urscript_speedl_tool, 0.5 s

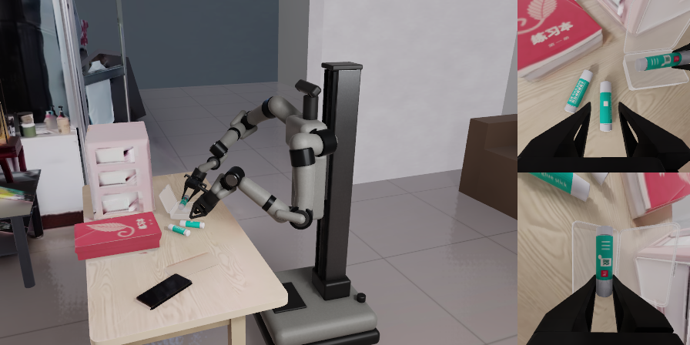R -308 765 1776, -49 82 -30, -87 -50 6, 24. L -252 763 1618, -68 71 16, 23 1 97, 44. Base. Camera 824, 0 34 94, 100 0 0

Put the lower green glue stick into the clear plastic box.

speedl(in_tool([0.000, 0.000, 0.000, 0.00, 0.00, 0.00]), a=5) # right
rq_move(221) # right
speedl(in_tool([-0.004, 0.005, 0.002, -0.01, 0.00, 0.00]), a=5) # left
rq_move(128) # left
set_base([0.000, 0.000, 0.000])
